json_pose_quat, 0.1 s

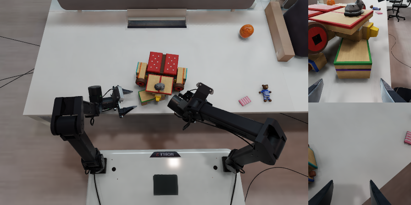R 288 -167 112, 64 -46 -62, -57 -82 3, 53. L 314 157 41, 26 -93 -26, -96 -27 1, 82. Camera -42 57 907, 36 -1 -93, -1 -100 1
{"right": {"position": [0.288, -0.167, 0.112], "rotation": [0.142, 0.860, -0.263, 0.414], "gripper": 0.053}, "left": {"position": [0.314, 0.157, 0.041], "rotation": [0.369, 0.634, -0.476, 0.485], "gripper": 0.082}}

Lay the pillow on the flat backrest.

{"right": {"position": [0.288, -0.205, 0.105], "rotation": [0.167, 0.843, -0.296, 0.417], "gripper": 0.054}, "left": {"gripper": 0.083}}
